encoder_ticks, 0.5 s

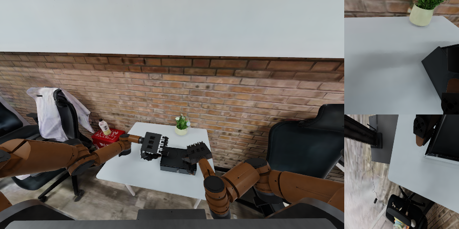R joints 137 -97 0 87 -18 -113 -95, 447 -154 57, -28 -10 -95, -81 56 18, 113, tips -83 -40 168, -162 -185 129, -130 -202 136, -37 -90 43, -19 -109 35. L joints -121 -79 -72 40 -123 -85 -34, 511 60 77, 22 -28 -93, 25 -91 33, 0, tips -99 87 134, -90 103 133, -44 74 91, -37 90 43, -18 109 36. Torso joints 500. Base. Camera 91 0 717, 82 -1 -57, -1 -100 0
3608,945,2052,3043,1844,760,967,113,-83,-40,168,-162,-185,129,-130,-202,136,-37,-90,43,-19,-109,35,669,1149,1230,2507,645,1078,1659,0,-99,87,134,-90,103,133,-44,74,91,-37,90,43,-18,109,36,500,0,0,2048

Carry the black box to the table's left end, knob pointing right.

3632,948,2046,3067,1869,737,967,108,-83,-40,168,-162,-185,129,-130,-202,136,-37,-90,43,-19,-109,34,672,1154,1230,2540,644,1091,1632,0,-99,87,135,-90,103,134,-44,74,92,-37,91,42,-18,109,36,500,0,0,2048
